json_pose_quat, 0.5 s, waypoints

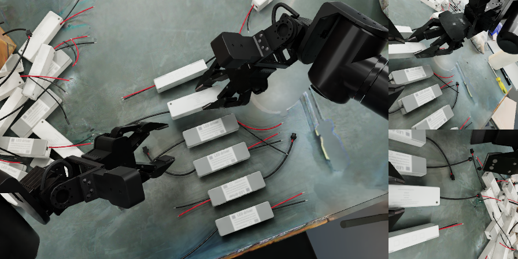R 447 -77 46, -5 72 -69, 100 0 -8, 31. L 381 31 117, 13 -84 -53, -88 15 -45, 53. Camera 221 35 975, 19 -7 -98, -35 -94 0
{"right": {"position": [0.447, -0.077, 0.046], "rotation": [0.303, -0.662, -0.637, -0.253], "gripper": 0.031}, "left": {"position": [0.381, 0.031, 0.117], "rotation": [0.202, 0.477, -0.732, 0.442], "gripper": 0.053}}

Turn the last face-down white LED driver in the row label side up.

{"right": {"position": [0.447, -0.077, 0.116], "rotation": [0.425, -0.715, -0.514, -0.210], "gripper": 0.000}, "left": {"position": [0.393, 0.039, 0.159], "rotation": [0.160, 0.376, -0.747, 0.524], "gripper": 0.054}}
